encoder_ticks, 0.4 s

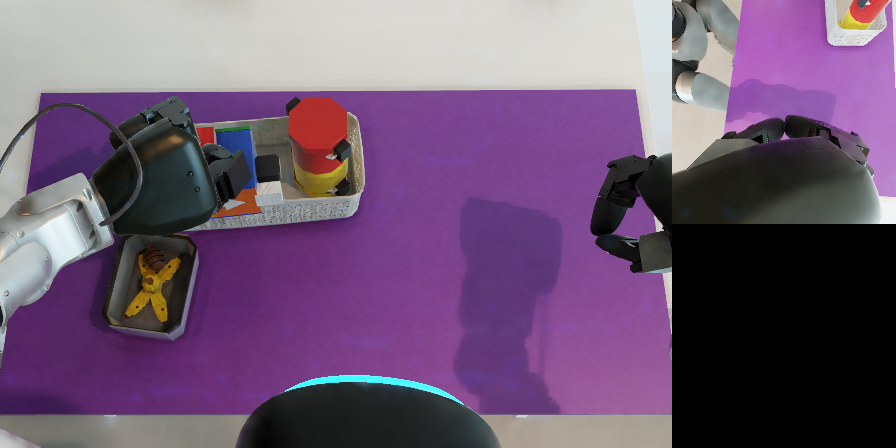R joints -15 -46 -4 -27 -33 36 58, 287 -189 176, -7 56 -83, 99 16 3, 0, tips -29 83 130, -25 88 123, -56 41 57. L joints -64 84 -88 -8 60 3 36, 339 174 169, 71 8 -70, 15 -99 4, 25, tips 2 67 131, 5 100 134, 44 42 57. Camera 13 6 855, 37 4 -93, 8 -100 -1
1879,1525,1999,1745,1674,2454,2710,0,-29,83,130,-25,88,123,-56,41,57,1320,3004,1046,1955,2733,2082,2460,25,2,67,131,5,100,134,44,42,57

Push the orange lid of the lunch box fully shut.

1888,1521,1987,1735,1683,2452,2724,0,-29,83,130,-25,88,123,-56,41,57,1320,3004,1046,1955,2733,2082,2460,0,2,67,131,5,100,134,44,42,57
